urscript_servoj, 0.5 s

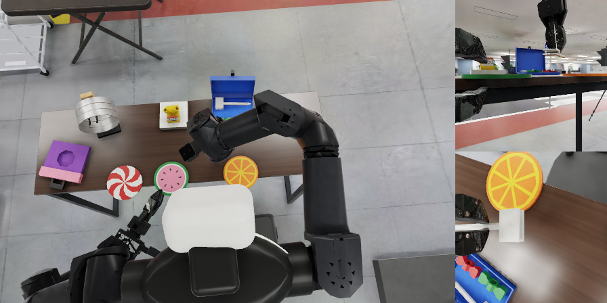R joints -104 -5 127 -100 -43 62 40, 423 -68 100, 11 -24 -96, 91 41 0, 10. L joints 7 56 -59 -83 -51 5 59, 292 204 21, 80 -60 -1, -1 1 -100, 37. Camera 38 -32 1269, 30 -2 -95, -11 -99 -1
servoj([-1.8148, -0.0814, 2.2127, -1.7535, -0.7570, 1.0844, 0.6928]) # right
rq_move(228) # right
servoj([0.1249, 0.9707, -1.0242, -1.4546, -0.8909, 0.0847, 1.0232]) # left
rq_move(154) # left

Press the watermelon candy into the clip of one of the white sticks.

rq_move(255) # right
servoj([0.1233, 0.9623, -1.0234, -1.4547, -0.8919, 0.0901, 1.0201]) # left
rq_move(255) # left
